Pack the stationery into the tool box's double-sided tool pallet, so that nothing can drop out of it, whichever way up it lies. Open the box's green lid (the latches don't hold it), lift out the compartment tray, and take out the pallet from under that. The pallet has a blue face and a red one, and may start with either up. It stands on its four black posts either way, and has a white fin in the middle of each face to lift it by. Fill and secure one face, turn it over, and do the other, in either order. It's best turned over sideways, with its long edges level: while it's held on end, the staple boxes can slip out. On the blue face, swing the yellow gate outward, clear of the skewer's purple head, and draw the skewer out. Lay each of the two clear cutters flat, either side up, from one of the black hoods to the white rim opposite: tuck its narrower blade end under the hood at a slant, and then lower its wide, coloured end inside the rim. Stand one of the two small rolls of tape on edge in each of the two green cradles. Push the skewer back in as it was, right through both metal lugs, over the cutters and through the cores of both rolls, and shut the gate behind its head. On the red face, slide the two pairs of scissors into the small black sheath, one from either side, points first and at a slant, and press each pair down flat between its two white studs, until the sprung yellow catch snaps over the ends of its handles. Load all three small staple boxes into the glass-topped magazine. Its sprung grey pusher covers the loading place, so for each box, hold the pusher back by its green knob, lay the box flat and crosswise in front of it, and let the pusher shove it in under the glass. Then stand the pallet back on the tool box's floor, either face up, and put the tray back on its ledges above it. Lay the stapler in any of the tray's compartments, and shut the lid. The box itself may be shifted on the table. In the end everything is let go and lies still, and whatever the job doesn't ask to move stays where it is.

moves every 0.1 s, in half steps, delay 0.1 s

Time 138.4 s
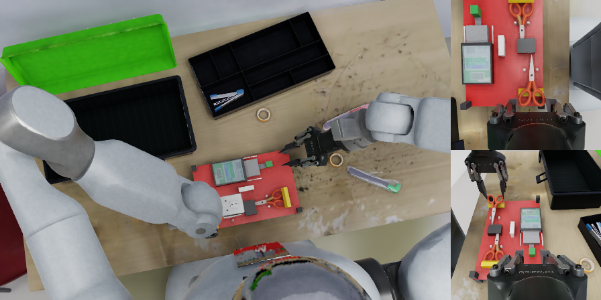C578 R531805307435575488481499598028e641688290 L489815272507600501516500401049e423679296

L523506506501498494490e538482517
L524506504e545476520
L509502506
L507502505500500498490
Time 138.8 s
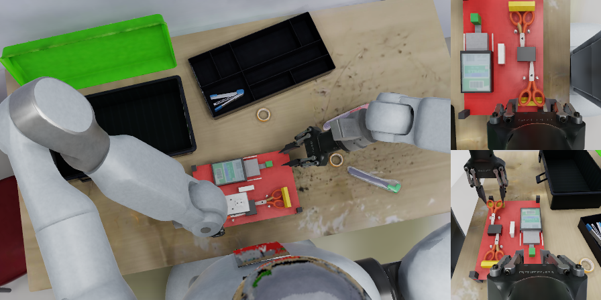C578 R531805307435575488481499598028e641688290 L494816273509600502517500401049e430677299

L509502506
L509504504501500496490e519492507
L512504500e521492508
L502506500503500494490
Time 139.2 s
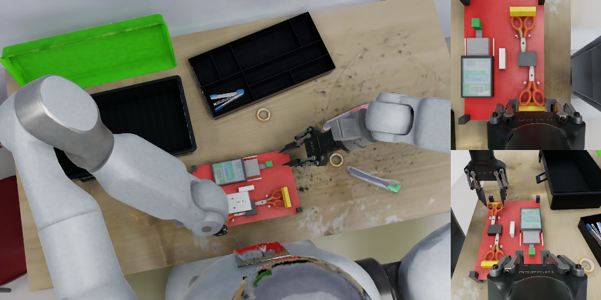C578 R531805307435575488481499598028e641688290 L496816274512599502517500402049e431677300

L500510502504500487490
L496508497502500488490
L497504495
L501500496
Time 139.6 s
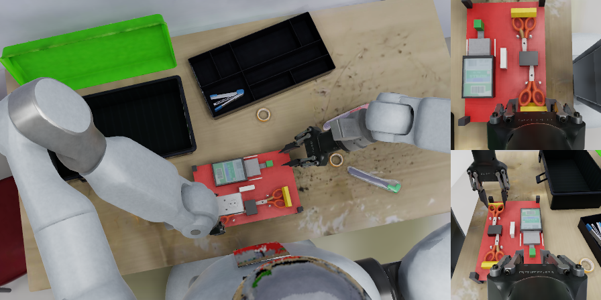C578 R531805307435575488481499598028e641688290 L496818274518598504517501401049e429677299

L499500496
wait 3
L498504498501500494490
L498508498502500488490
L495510495500500488490
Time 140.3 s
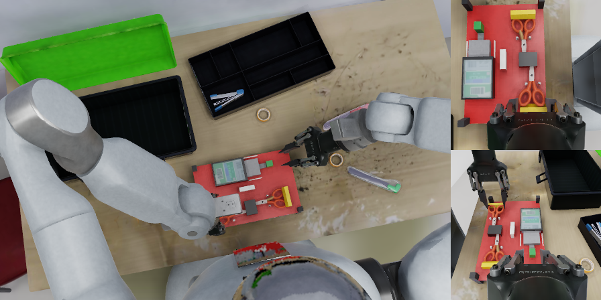C578 R531805307435575488481499598028e641688290 L496818274521598505517501401049e427677298

L495510495500500488490e459518480
L494512499502498486490e454522475
L494512499502498490490
L494512497501500494490
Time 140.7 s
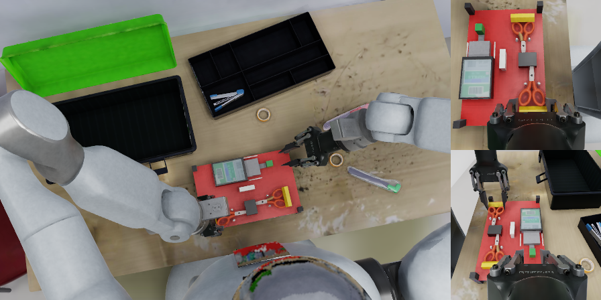C578 R531805307435575488481499598028e641688290 L495820274531595506517501401049e419680294

L498512500501500492490
L496510499
L496506501
L500500500
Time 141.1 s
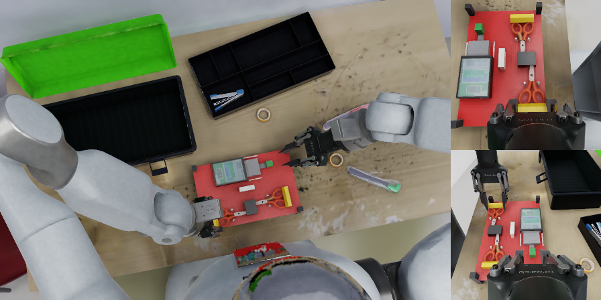C578 R531805307435575488481499598028e641688290 L496821274535593507517501401049e417681293

hold
hold
hold
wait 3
R500500500500498500493 L500500500500500500514
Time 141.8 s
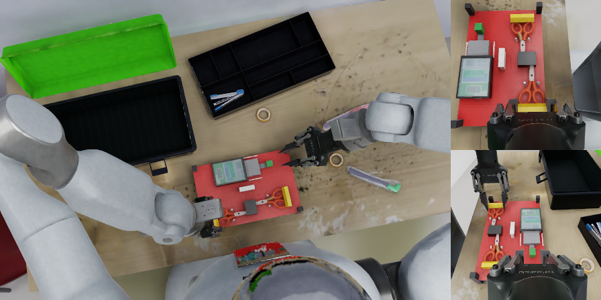C578 R531805307435575488481499598028e641688290 L496821274535593507517501401050e417681293

R500500500500498500493 L500500500500500498510
R500500502502500500495 L500500500500500498508
hold
L496456501
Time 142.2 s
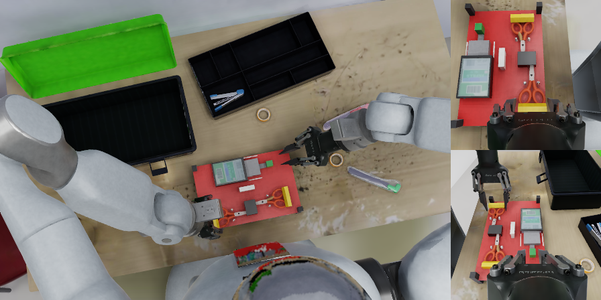C578 R531805307435575488481499598022e641688290 L495821274535593507517501401058e416680292

L491412503
L461410515494504489500
L431432520484506475500e396414402
L398456539485502473500e391438385
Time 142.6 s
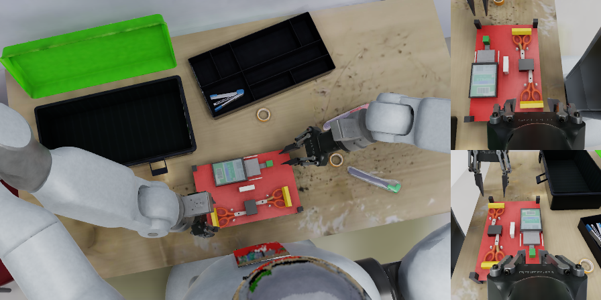C578 R530805307435575488481499598022e641688290 L493808274539592504515498401058e411668288

L394464546487502473500
R471506470 L392466548486504475500
R440514440 L389468551486504475500
R420514411496494501500 L389468551488504476500e456522441
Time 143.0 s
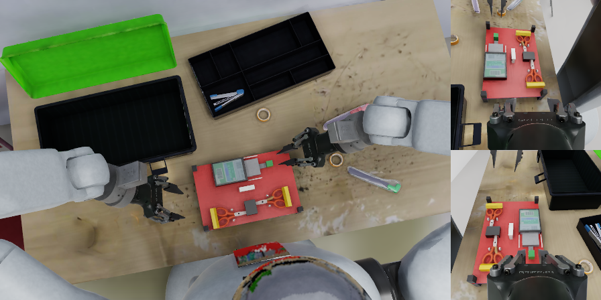C578 R527806306435575490482498598022e640689292 L472798280560579488507480402058e393659267

R420514411496494501500 L387470553488502476500e461538455
R453508445e481534515 L402472549488502477500
R482502474e498520498 L413478545491502482500
L437486533494500487500e492532497
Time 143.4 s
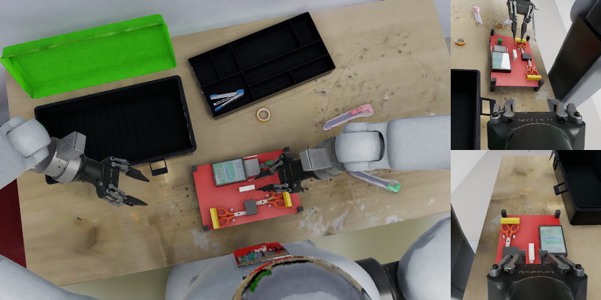C578 R515808292435575487479499598022e635695297 L454792286572566478500469405058e387664261

L455492524497500493500e493528495
L479496515
L494498511
hold
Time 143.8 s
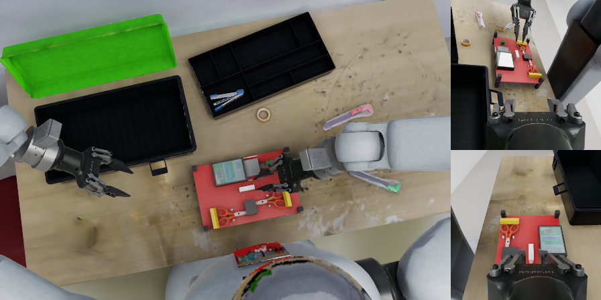C578 R515808292435575487480499598022e635696296 L445790291576561476497466406058e386669260

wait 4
R494514497502500486500
R489528496505500474500
R475522491507498475500
R478522496506498477500
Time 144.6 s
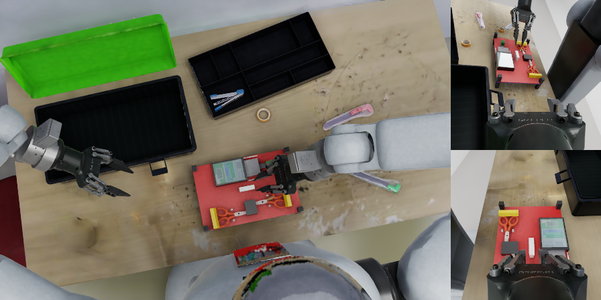C578 R515813292445583489480500598022e631698301 L445790291576561476497466406058e386669260

R483518495502498488500
R487516494
R494520497
R494520497
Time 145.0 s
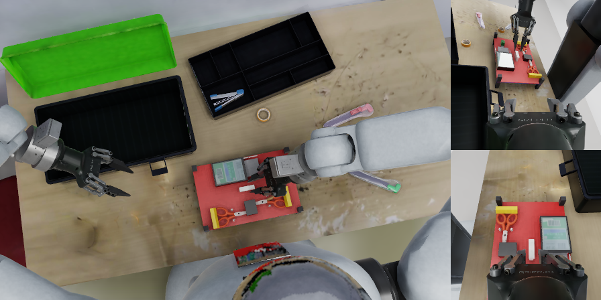C578 R512817292452587491479499598022e625701306 L445790291576561476497466406058e386669260

R494518499
R496516499
R496514497
R496512497e485496514
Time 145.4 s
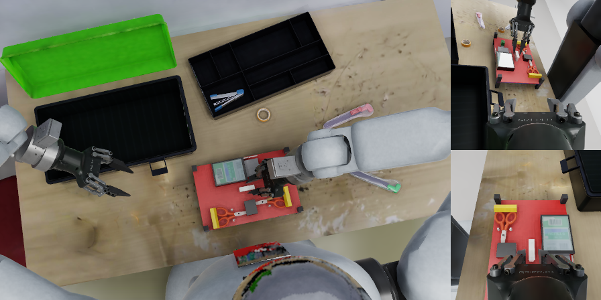C578 R511820292452587491480499598022e623703307 L445790291576561476497466406058e386669260

R496512497e483494515
R498512500
R500508502
R500504500
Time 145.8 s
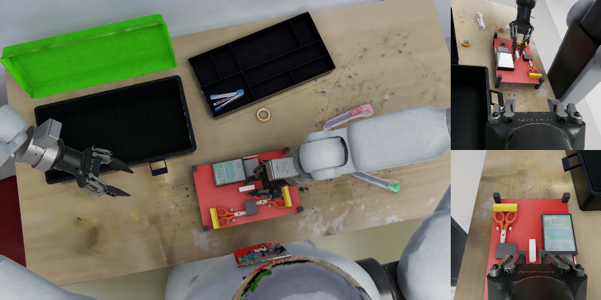C578 R511822292452587491479499598022e620703309 L445790291576561476497466406058e386669260

hold
hold
hold
R500502498500500500479
R500500500500500500479
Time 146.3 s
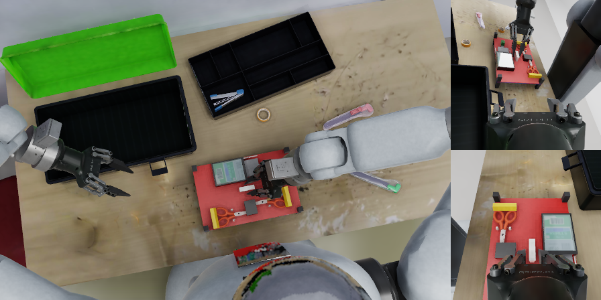C578 R511823292452587491479499598022e620703309 L445790291576561476497466406058e386669260

R500500500500500500487
R500500498500500500491
R500500498500500500491
R500500500500500500491
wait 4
R500456500 L500500500500500500465
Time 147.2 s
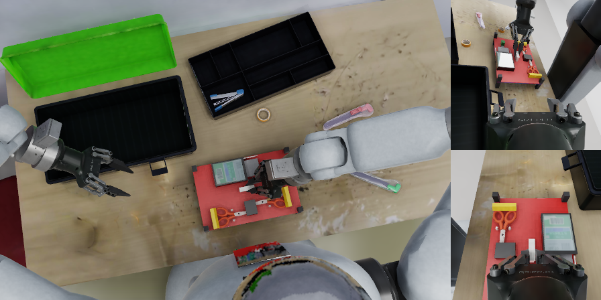C578 R511823292452587491480499598011e621702309 L445790291576561476497466406058e386669260

R498412500 L500500500500500500465
R486382508493516503491 L500500500500500500474
R479378517487530504491 L500500500500500500491
R482398523479540504491
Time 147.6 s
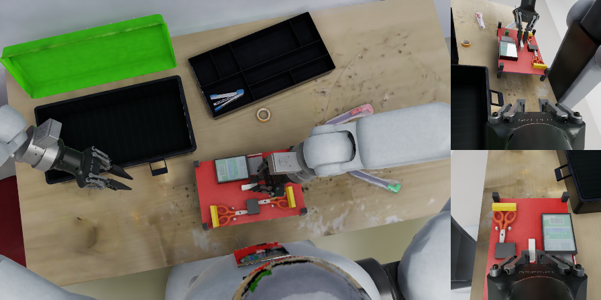C578 R512811291453588490485503599011e625697307 L445790291576561476497466406025e386669260

R479414529474544508491
R484440532470542511491
R487456526467540512491e524482480
R489468527465542512491e519482483
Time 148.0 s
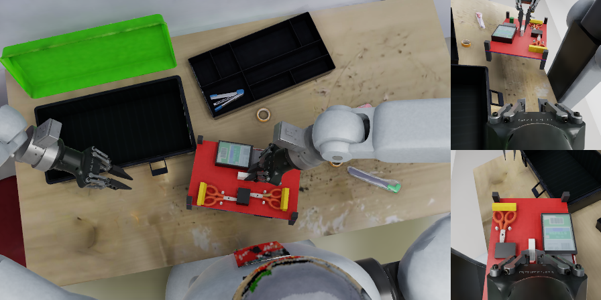C578 R509794295446583487517527595011e633694300 L445790291576561476497466406023e386669260

R490468533467542512491
R492472533467542512491 L518496503486482487500
R490472533465542514491 L535490506472464475500
R489478528468540521491 L535498500464458473500
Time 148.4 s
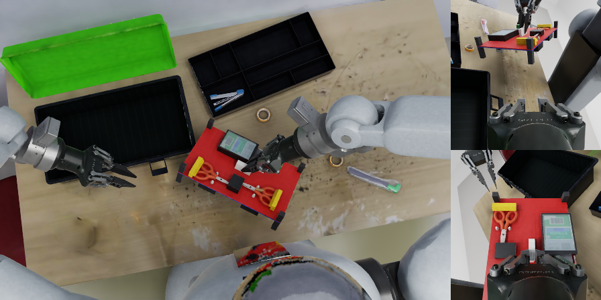C578 R507789299436575484538549579011e636692296 L447788292580556478500464407023e386670260

R489482527470538529491 L534496504464458473500
R494488521470538531491 L535494506464458471500e485560469
R494492521470538531491 L536496504464458471500e482558462
R494492521470536533491 L538494505466458472500
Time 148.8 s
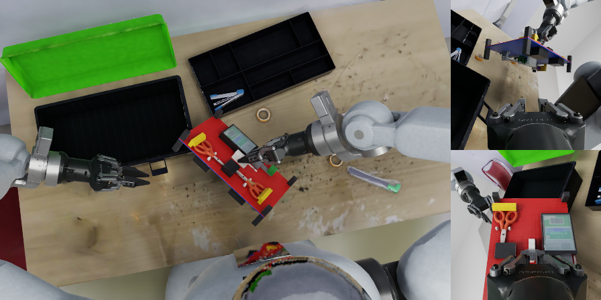C578 R505785304420559489546572552011e640695290 L455787293594534493517439422023e384682257

R493492519470536533491 L542492505466460472500
R495496519474536534491 L546494504464460471500
R493496515475536536491 L546496506464460471500e491544460
R492498513479534539491 L555496512465458469500e493546460
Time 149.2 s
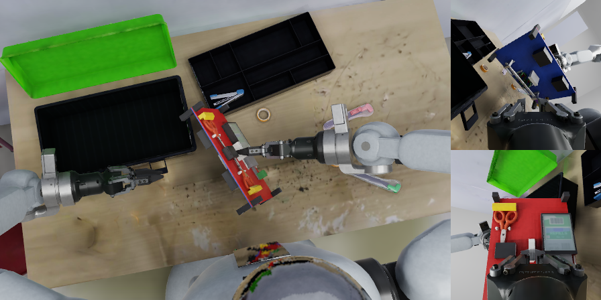C578 R503784309406534505534592521011e641702286 L463785296597514521523417450023e382692250

R492500509484534542491 L564494519465458469500
R492502509487530538491 L572496519465460469500
R491502506488526532491 L571496523465460469500
R493496507494518523491e485552481 L564496516468466472500
